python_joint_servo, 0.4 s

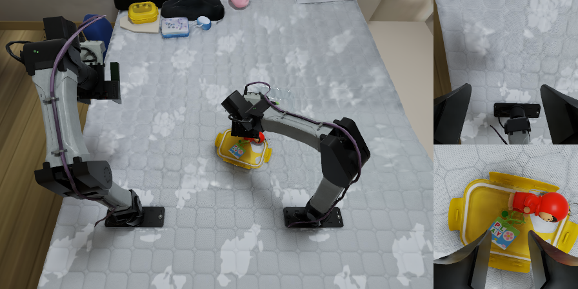R joints 45 101 73 -42 24 47, 297 -75 91, 52 -6 -86, -11 -99 0, 46. L joints 12 88 112 -88 4 10, 279 362 313, 46 2 -89, 2 -100 -1, 87. Camera -169 36 889, 46 -1 -89, 0 -100 1
right.servo_j([0.784, 1.755, 1.279, -0.731, 0.416, 0.827])
right.gripper.move(0.046)
left.servo_j([0.209, 1.527, 1.963, -1.538, 0.077, 0.171])
left.gripper.move(0.087)

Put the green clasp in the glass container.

right.servo_j([0.828, 1.714, 1.284, -0.784, 0.476, 0.873])
